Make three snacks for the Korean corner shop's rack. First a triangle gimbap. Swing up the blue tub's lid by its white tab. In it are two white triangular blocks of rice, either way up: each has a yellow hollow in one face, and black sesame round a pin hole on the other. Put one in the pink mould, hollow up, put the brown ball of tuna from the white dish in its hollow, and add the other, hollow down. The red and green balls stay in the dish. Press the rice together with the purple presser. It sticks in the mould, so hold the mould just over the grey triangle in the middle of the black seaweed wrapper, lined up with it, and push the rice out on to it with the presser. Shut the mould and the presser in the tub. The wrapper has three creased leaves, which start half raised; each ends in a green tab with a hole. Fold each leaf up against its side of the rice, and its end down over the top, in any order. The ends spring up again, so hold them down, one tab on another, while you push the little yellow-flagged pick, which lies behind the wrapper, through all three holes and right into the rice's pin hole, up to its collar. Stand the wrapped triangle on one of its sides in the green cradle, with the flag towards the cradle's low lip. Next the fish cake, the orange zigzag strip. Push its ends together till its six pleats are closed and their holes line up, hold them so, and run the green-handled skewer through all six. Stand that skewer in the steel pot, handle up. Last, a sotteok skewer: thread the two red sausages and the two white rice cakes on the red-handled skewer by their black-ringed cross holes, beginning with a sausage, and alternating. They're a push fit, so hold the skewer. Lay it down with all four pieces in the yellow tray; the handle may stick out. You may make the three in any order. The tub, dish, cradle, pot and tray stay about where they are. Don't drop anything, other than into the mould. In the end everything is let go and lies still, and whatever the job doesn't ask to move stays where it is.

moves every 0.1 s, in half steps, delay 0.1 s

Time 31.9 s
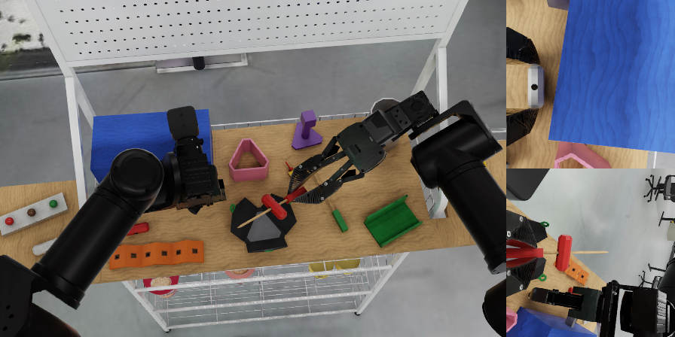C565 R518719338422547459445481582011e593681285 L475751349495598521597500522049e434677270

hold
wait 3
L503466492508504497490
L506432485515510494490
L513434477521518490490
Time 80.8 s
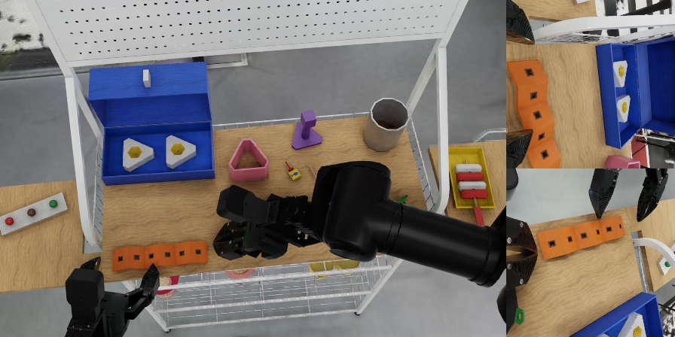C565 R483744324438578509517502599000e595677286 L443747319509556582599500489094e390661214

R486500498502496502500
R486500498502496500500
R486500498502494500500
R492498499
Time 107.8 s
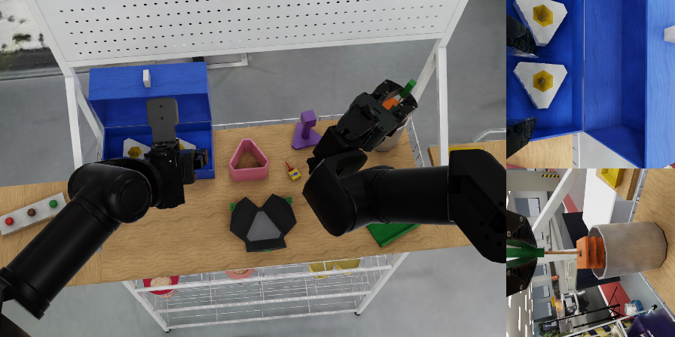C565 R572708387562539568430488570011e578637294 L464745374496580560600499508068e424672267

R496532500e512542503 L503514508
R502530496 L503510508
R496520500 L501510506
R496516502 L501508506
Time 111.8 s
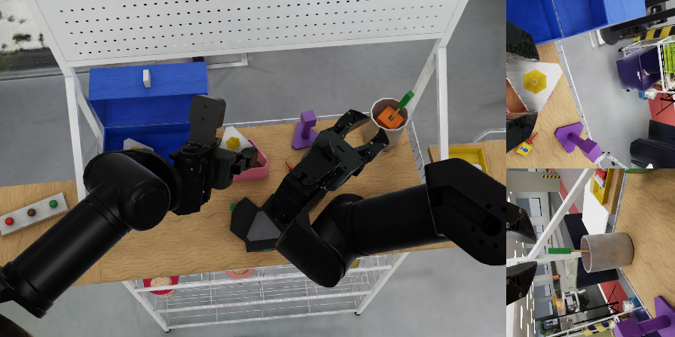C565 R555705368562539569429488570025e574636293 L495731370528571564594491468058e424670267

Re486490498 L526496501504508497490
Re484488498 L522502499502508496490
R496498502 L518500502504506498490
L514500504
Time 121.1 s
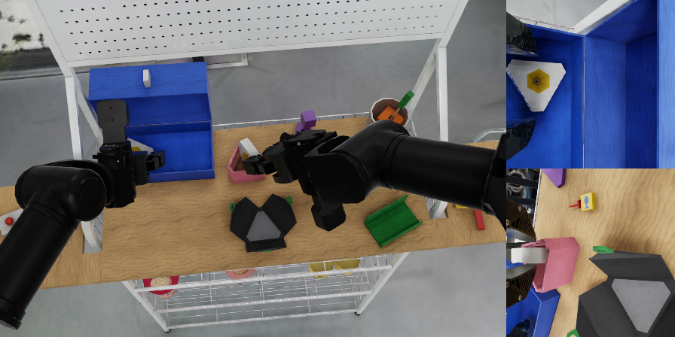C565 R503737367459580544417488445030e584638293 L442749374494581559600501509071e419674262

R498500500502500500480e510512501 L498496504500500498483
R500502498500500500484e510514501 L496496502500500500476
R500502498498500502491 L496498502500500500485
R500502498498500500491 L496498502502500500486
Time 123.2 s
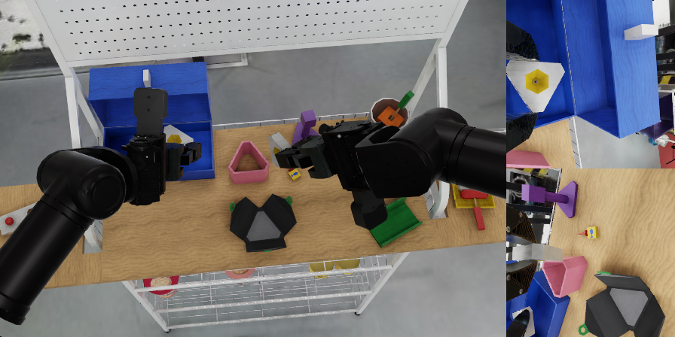C565 R517722362459580544418488445019e603631288 L465734373508577563600497491058e420672263

R565484476 L574488491504514497490
R534488482 L543492495502508498490
R534488482 L541494495502508498490
R551486478 L553490494504512498490
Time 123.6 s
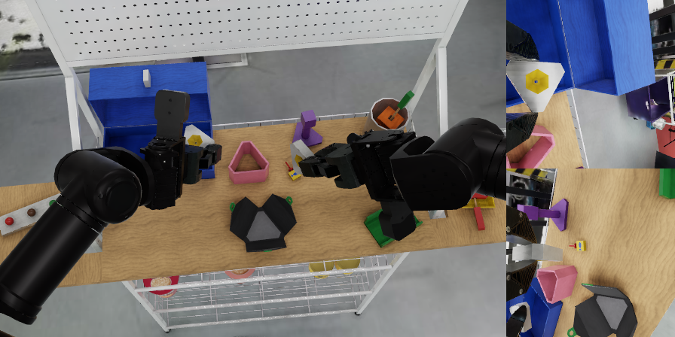C565 R528721357459580544418488445019e613630283 L476732372514576564599496483058e421673264

R566486474 L571488492504516497490
R534488482 L541494495502508498490
R507492495e515508492 L541490497504508498490
R496492502e504508500 L551488496504510498490
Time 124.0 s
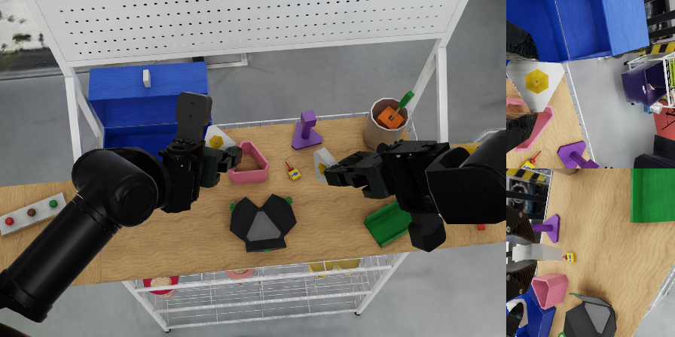C565 R537720353459580544417488445019e622629277 L486730370520574564597495475058e424673265

R498494504 L559490493504512497490
R497494506 L541492497504510498490
R497494506 L529504497502506498490
R500494504 L523512497500506500490
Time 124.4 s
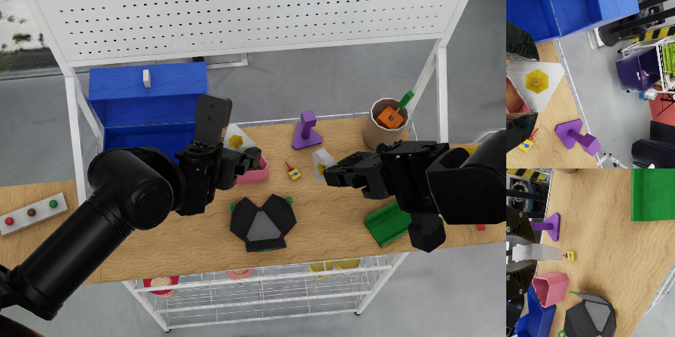C565 R537719353459580544418488445019e622630277 L496729369526572565595494468058e426674267

R498496504 L517514496
R498496502 L510514497500502500490e508518497
L510512499502502498490e506518497
L510512497
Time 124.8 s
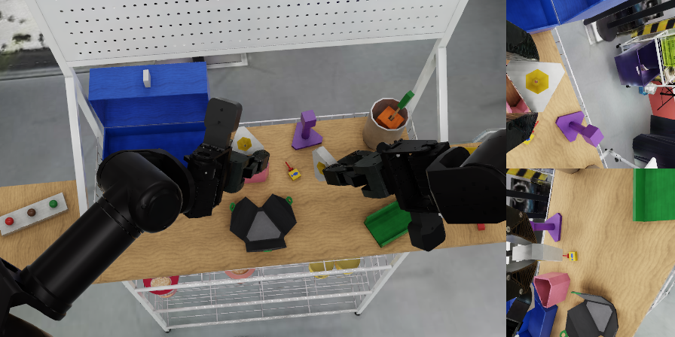C565 R537719353458579544418488445019e622630277 L499731369528571564594494465058e428676267

L510508497500502500490
L512512497500504500490
L506510499
L500506500
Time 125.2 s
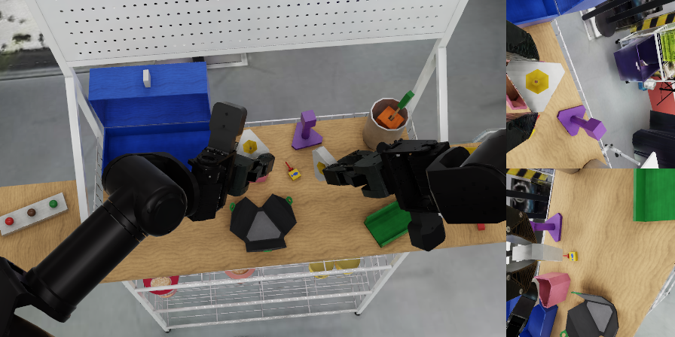C565 R537719353458579545418488445019e622630277 L502733368530571564593494463058e428677267

hold
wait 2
L496506498500502500490
L497510494500506500490
L493514491500506500490
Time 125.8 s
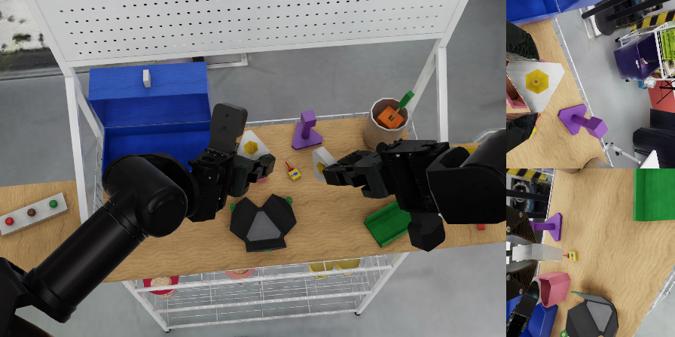C565 R537719353458579545418488445019e622630277 L502733368531571563592493462058e428677267

L493514493502506500490
L495510495
L495510495
L496512498
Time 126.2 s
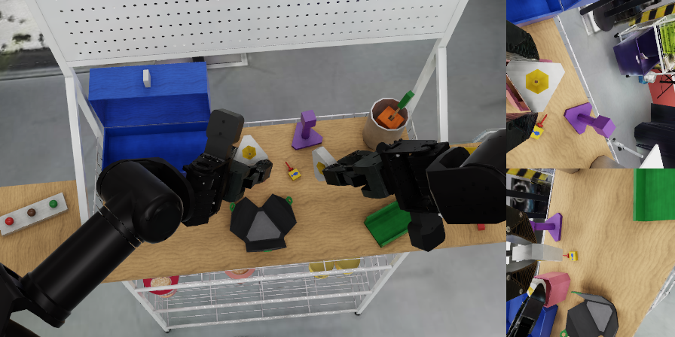C565 R537719353458579545418488445019e622630277 L501736367533570563591494459058e427678266

L496512500
L494506497
L492500497
L490502497
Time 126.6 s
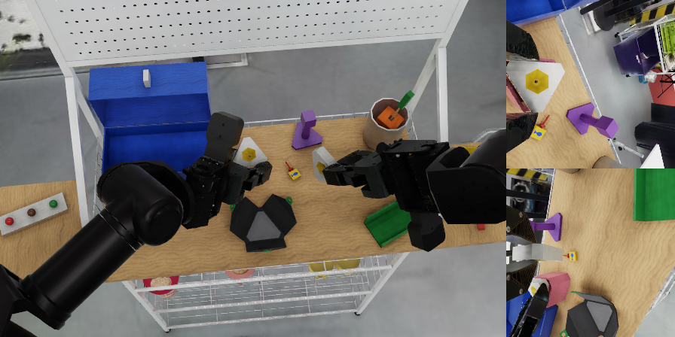C565 R537719353458579545418488445019e622630277 L501737367534570563591494459058e426678265

L490502497
L494502497496500502490
L498504500493500505490
L500502502495500509490
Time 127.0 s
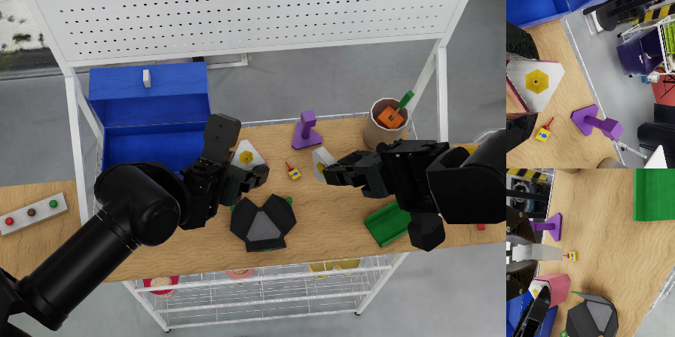C565 R537719353458579545418488445019e622630277 L500738366533572562591494459058e426678265

L500502502495500509490
L498502502493500511490
L498502502490500513490
L498502502490500513490
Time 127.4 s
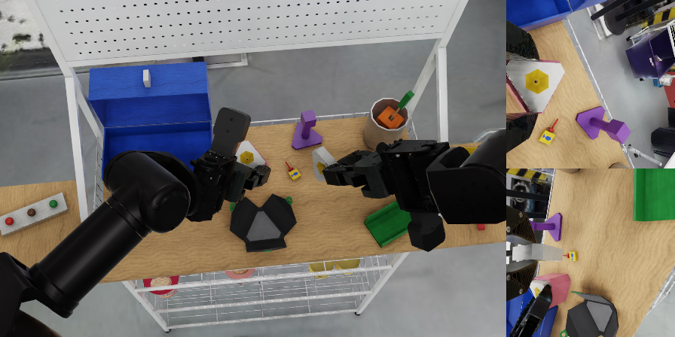C565 R537719353458579545418488445019e622630277 L500739366527577558591499459058e430675269

L496502503492498513490
L496500503495498507490
hold
L496500502
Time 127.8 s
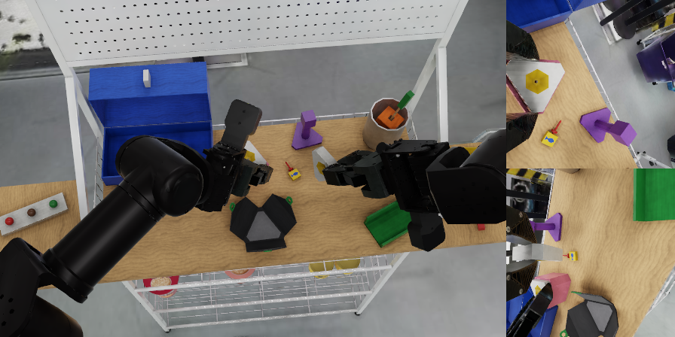C565 R537719353458579545418488445019e622630277 L500739366522581554591503459058e435673272

hold
hold
L500500500500500500514
L500500500500500500514
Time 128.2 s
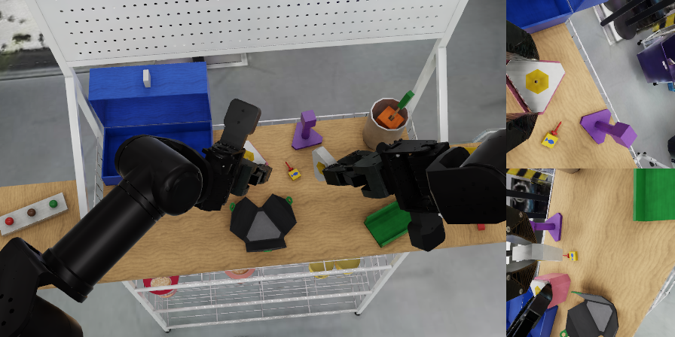C565 R537719353458579545418488445019e622630277 L500739366522581554591503459059e435673272

L500500500500500500512
L500500500500500500505
hold
hold
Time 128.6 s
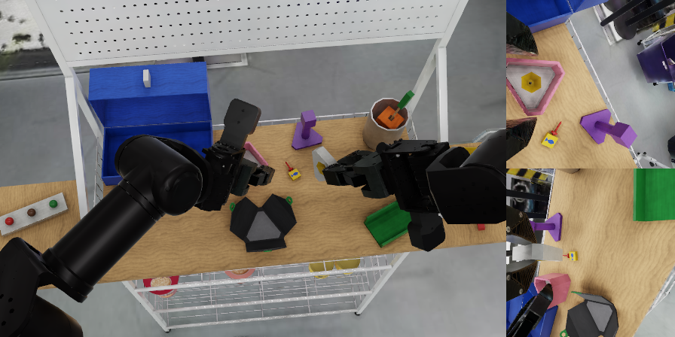C565 R537719353458579545418488445019e622630277 L500739366522581554591503459071e435672272

hold
R500498498490514501490 L497474492
R500494496480526502490 L492450485
R498490500478528501490 L476444485504496500460
R502492502477530503490 L460456479504494500460
R502494500477530503490 L451478474500494500467
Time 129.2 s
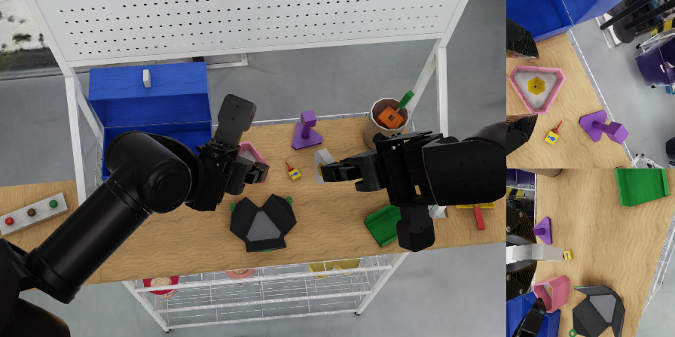C565 R537718352465585539409479463019e619629279 L496731363520581555592503461053e430671271

R502496500478530501490 L444488477500492500486
R500496498478530501490 L442494477502490500495
R502496500477532503490 L440492477502490498500
R502498500477530503490e489512511 L443492475502490498500
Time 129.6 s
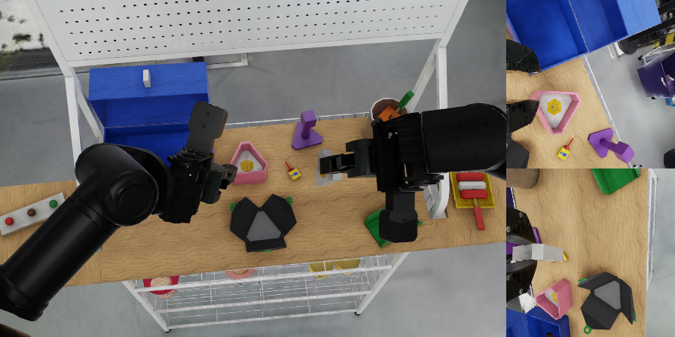C565 R537717351471590531404473489019e615628281 L485728358517581557594504467030e421671265

R500498500478530501490e489514511 L440490477502490500500e464514463
R498498498477530503490 L445492475502490500500e466514464
R498496498477530503490 L445492475502490500500
R502498500477532503490 L442492477502490500500
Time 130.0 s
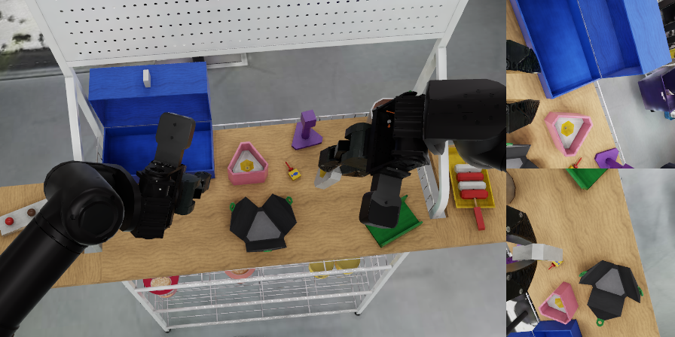C565 R537715350475594521405471515019e613630283 L473726353512580559597504474030e413673257

R500498500477530503490 L442492477502490500500
R500500498477530503490 L440492477502490500500
R500500498478530501490 L441492475502490500500
R500498498476530501490 L440492477502490500500
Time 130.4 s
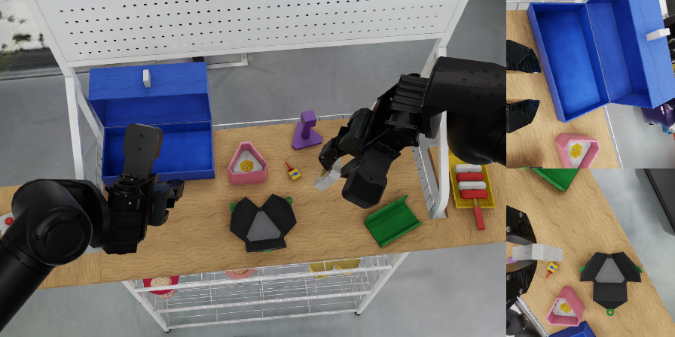C565 R537715349476597510413474541019e610630284 L460725349508579560598505481030e406672249

R498498498475532503490 L442492477502490500500
R500498500477532503490 L442492477500490500500
R500500498477530503490 L441492475500490500500
R498498498477530503490 L438492477502490500500
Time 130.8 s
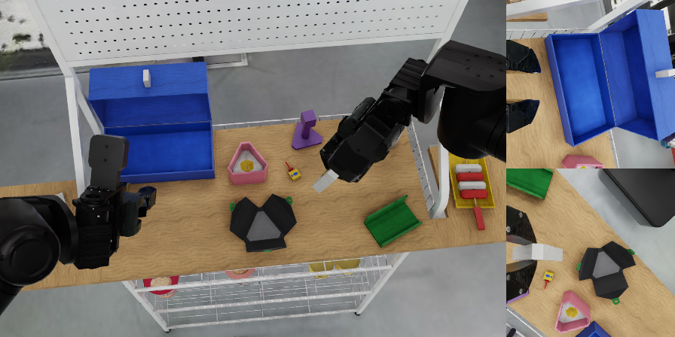C565 R537714348475597499425482564019e608631286 L448723344503579561599505488030e400669241

R500498498477530503490 L440492477502490500500e477494455
R498498498477530503490e491518507 L442494477502490500500e481494457
R500498498476532501490e491520507 L440498477502490500500
R496498498475532503490 L438502478502490500500
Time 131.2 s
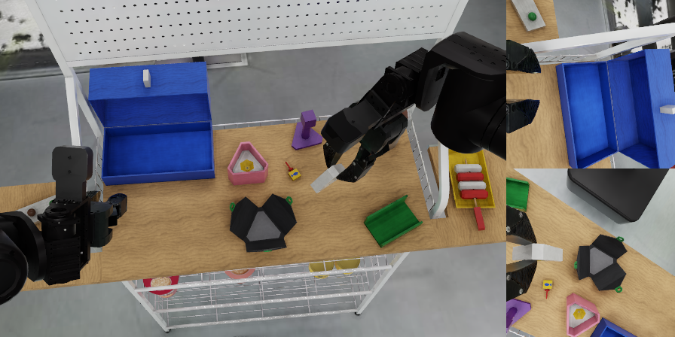C565 R537713347471595486445495583019e605634287 L434722339498578562600505497030e395666231

R496498500477530503490 L438504482502490500500
R498498498477530503490 L437510484502492500500
R498498498477532503490 L439516487502492500500
R500498498475532503490 L439522489502494498500
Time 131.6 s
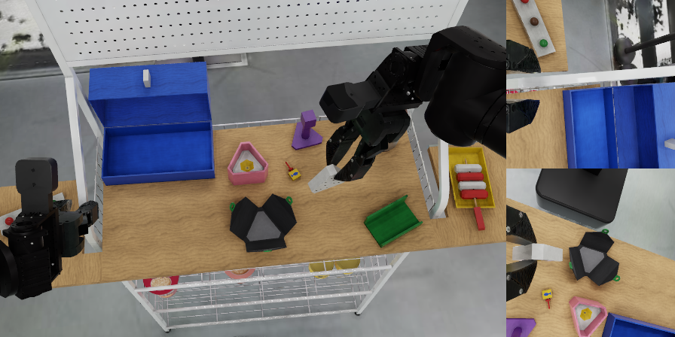C565 R536712346465591479462507592019e604635288 L423723336495577563600505502030e392663224

R498498496475530503490 L441526491502494498500
R498498498477530503490 L436532492502492500500
R498496498477530503490 L442536493502494498500
R498496498476532501490 L442540495
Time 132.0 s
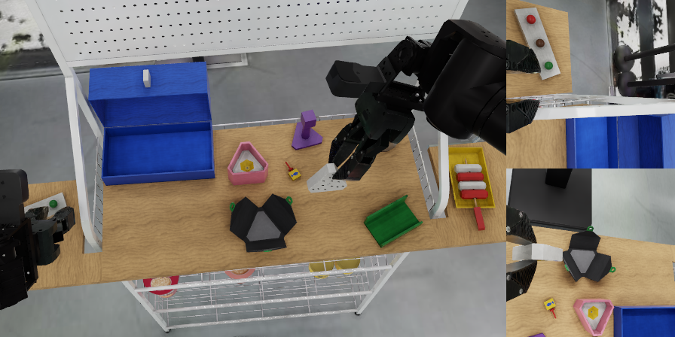C565 R536710345457586472483523596019e602637289 L412728335494576565600503506030e390661218

R498496498476532501490 L442540497502496498500
R498496498479528504490 L448538496
R500498498483524504490 L454534495500496500500
R500500498486520502490 L464526498
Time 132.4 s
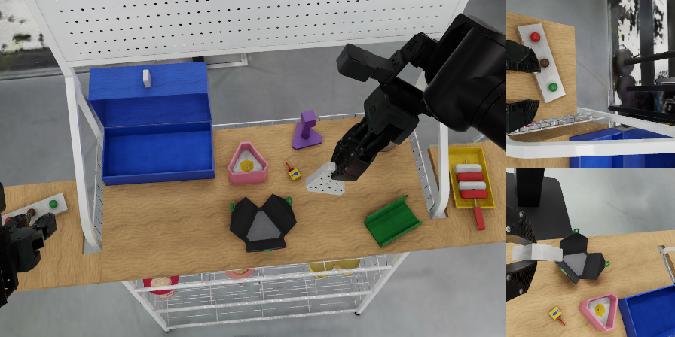C565 R535709344449580468503539592019e600637290 L402735335493575566600502508030e390660215

R502502502492510501490 L478516497
R502500502494508499490 L482514498500498498500
R498500498492510501490 L484514500
R498500500494510501490e502512500 L480516498
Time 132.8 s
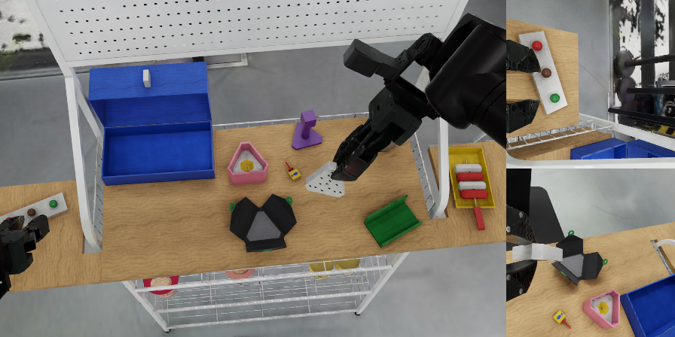C565 R536708344446577467511545589019e599638290 L397738335493574567600501509030e390661215

R500502502494508499490 L484512498502498500500
R500500500494508501490 L488512499
R500500500494508501490 L486512496
R500502500496508502490 L484510498
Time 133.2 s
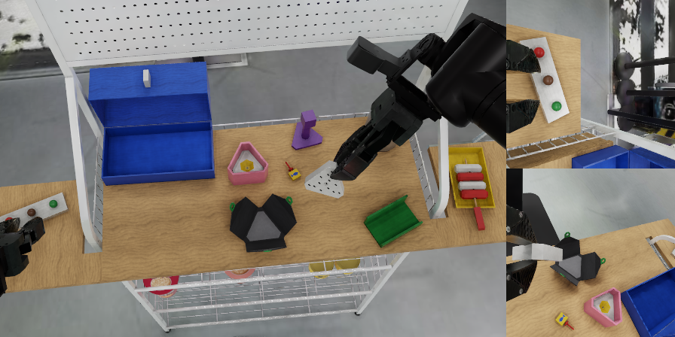C565 R535708344444576467516549586019e599639291 L395740335493574567599500510030e390661215

R500502500496506502490 L488510499
L494506499
hold
hold
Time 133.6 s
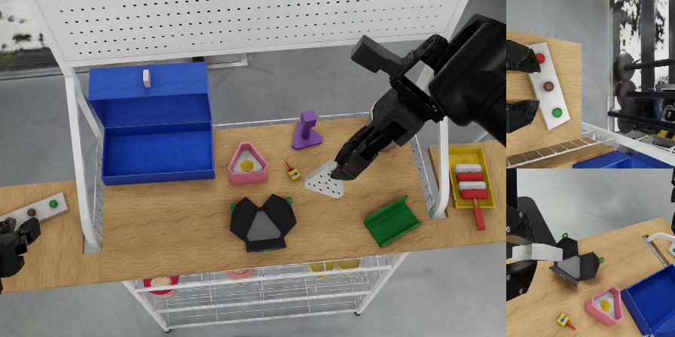C565 R535708344442575467518551584019e600640290 L393741335493574567599500510030e390662215

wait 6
L499512510
L498520520
L498520520
L496514518500498498500
